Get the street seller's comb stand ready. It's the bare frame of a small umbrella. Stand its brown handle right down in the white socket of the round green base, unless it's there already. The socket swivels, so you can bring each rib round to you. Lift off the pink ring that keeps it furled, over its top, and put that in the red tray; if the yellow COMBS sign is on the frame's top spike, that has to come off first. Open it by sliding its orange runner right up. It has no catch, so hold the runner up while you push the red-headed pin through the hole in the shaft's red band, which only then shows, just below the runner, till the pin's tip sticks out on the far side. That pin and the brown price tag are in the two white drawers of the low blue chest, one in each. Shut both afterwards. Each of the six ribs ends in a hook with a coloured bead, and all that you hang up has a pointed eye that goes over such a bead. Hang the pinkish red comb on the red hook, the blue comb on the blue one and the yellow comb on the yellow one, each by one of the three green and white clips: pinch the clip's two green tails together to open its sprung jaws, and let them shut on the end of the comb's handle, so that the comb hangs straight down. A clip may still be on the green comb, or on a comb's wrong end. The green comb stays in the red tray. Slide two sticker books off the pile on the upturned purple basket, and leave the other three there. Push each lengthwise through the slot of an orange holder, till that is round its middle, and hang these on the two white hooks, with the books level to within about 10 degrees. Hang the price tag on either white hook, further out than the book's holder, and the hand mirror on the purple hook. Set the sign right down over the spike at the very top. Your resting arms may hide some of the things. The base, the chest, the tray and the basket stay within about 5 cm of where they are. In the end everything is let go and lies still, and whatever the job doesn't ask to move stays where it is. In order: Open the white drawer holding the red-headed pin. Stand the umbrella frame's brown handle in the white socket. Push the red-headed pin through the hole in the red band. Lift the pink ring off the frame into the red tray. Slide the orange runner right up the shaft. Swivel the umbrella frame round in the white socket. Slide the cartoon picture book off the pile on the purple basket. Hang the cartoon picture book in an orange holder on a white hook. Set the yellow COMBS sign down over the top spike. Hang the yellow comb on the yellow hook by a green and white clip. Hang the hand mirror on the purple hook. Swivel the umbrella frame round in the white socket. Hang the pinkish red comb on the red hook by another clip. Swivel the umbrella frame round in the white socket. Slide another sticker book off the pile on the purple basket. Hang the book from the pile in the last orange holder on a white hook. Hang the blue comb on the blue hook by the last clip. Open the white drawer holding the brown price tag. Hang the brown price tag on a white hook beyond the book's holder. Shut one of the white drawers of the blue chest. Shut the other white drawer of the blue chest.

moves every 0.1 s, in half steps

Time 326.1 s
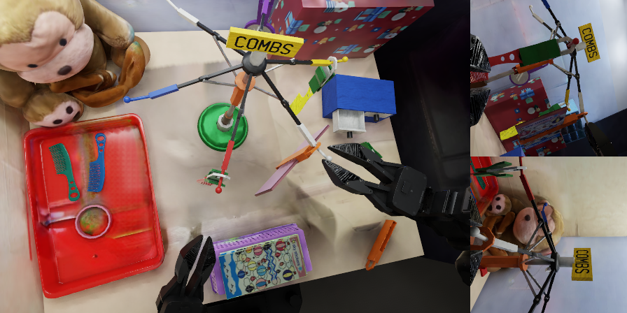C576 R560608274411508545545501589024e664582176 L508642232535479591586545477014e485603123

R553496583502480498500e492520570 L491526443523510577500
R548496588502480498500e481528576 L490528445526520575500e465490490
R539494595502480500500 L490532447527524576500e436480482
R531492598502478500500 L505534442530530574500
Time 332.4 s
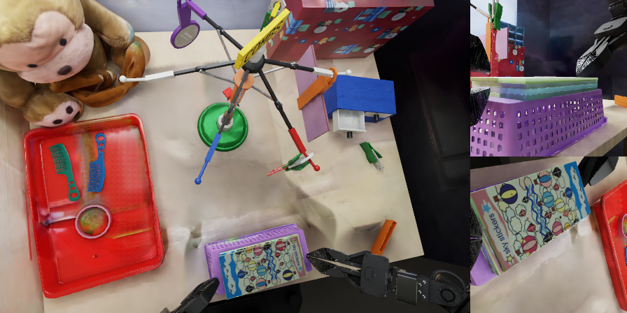C576 R570660219427567516522501598000e667568156 L516661207576501565499600499014e470595116

R494504499 L506500505
R492502499 Le490500503
R488500499 Le488498503
R490498499 L502502496
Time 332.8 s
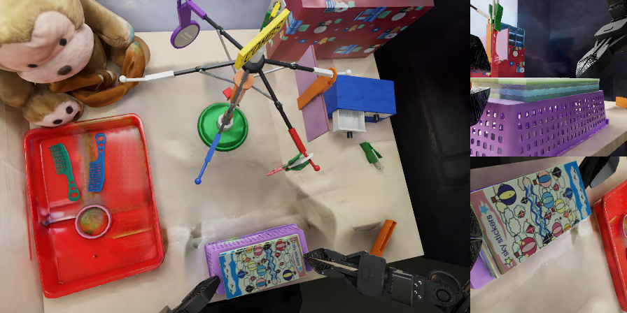C576 R568661219427567516522501598000e667569156 L517661208576500565500600500014e469595117

R490498499 L502502496
R490498499
R486498496
R488498497
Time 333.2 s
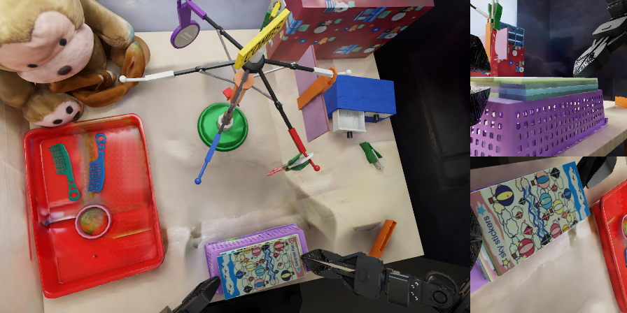C576 R567661218427567516522501598000e666570156 L517661208576500565500600500014e468595116

R490498499
R490498499
R488498499
R490500497
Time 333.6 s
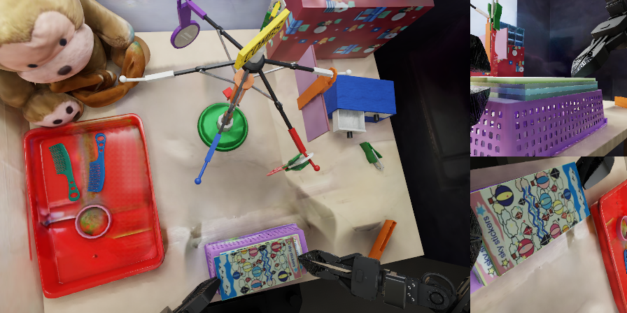C576 R565660218427567516522501598000e666571156 L517661208576500565500600500014e469595116

R490500499
R488500499
R486498498
R490498497
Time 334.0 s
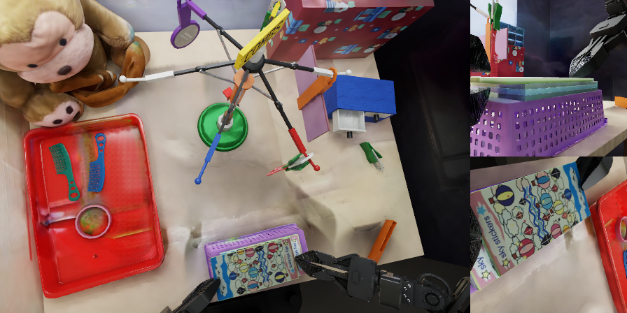C576 R563661217427567516522501598000e665573157 L517661208576500565500600500014e468595116

R490498497 Le490498503
R490498499 Le490498503
R488498499
R490498499
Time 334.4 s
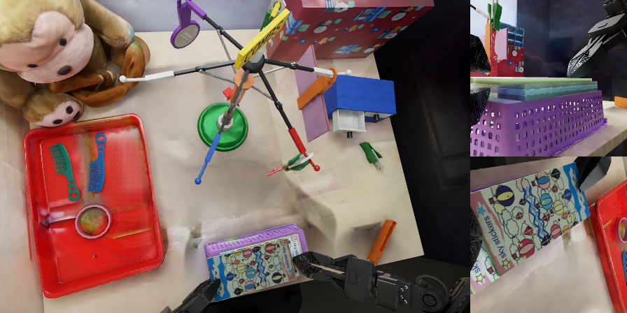C576 R561661217427567516522501598000e664574157 L517661208576500565500600500014e467594117

R494498499
hold
hold
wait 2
L500500500500500498486
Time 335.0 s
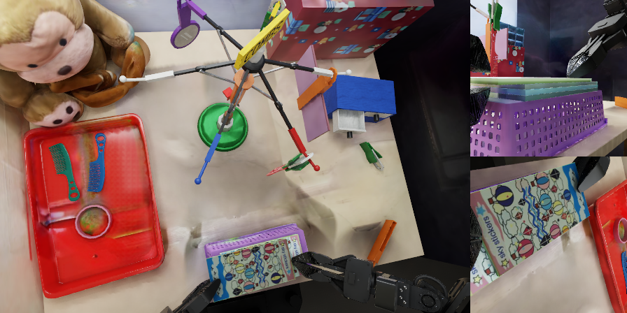C576 R561660217427567516522501598000e664574157 L517661208576500565500600500012e467594117

L500500500500500498486
L500500502500500500492
hold
hold
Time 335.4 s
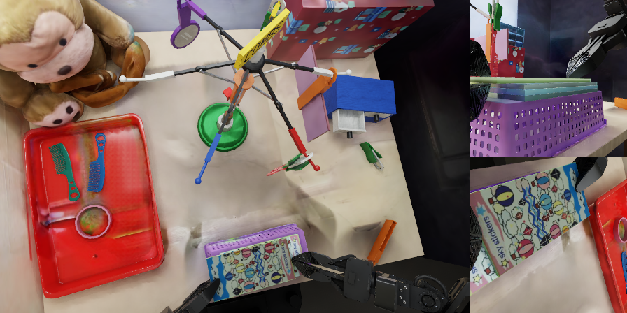C576 R561660217427567516522500598000e664573156 L517661208576500565500600500006e467594116

hold
R515486496500504500528 L500480500
R531474494500506500528 L500458500
R565486493496534498523 L486428496502484500496
R593502497493562495509 L474410495502468500496
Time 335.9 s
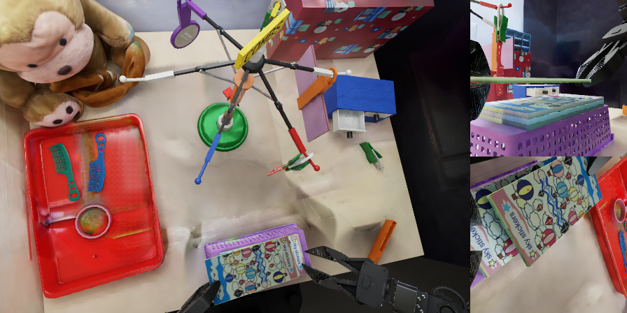C576 R569657218431567529538500592025e663566148 L515652208571500570500600500006e469588110

R607518484486578496500 L473424489498462498496
R608522488488582497500 L473442491498464500496e537424442
R610528489489582495500 L483470494500478500496e503452470
R608526490488582497500e388470403 L501488490
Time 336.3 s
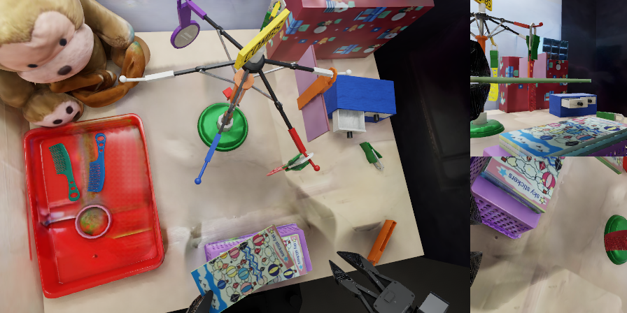C576 R590661217458571557583504556027e648555125 L511642207556501583499600499006e475576100

R606522490490584497500e388482421 L504496496
R610522493490584497500
R604522490490582497500 Le480494502
R605522494490582497500 Le476492501
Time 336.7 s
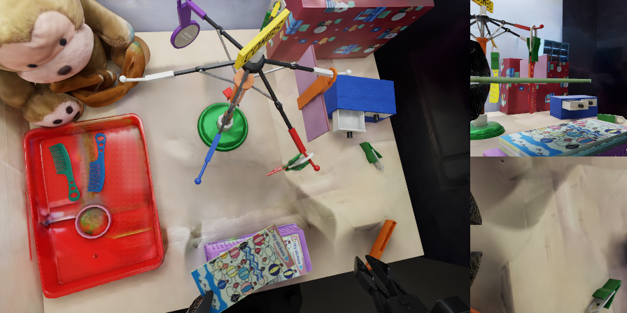C576 R612665216498576565600504498027e627555113 L511642207556500583500600500006e473576101

R601518500492582497500e433536488 L505502494
R602514504494582495500e450550500
R576514503496562498500
R558512503498548500500
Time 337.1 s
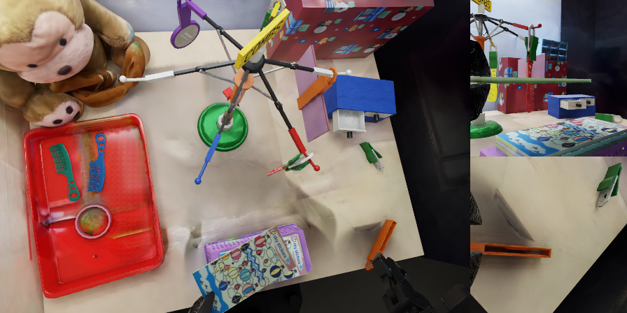C576 R630669215531579553586501449027e615563112 L511642207556500583500600499006e472576101

R532506502498524500500e507522509
R510500503e513506506 Le486496502
Le488496501
hold
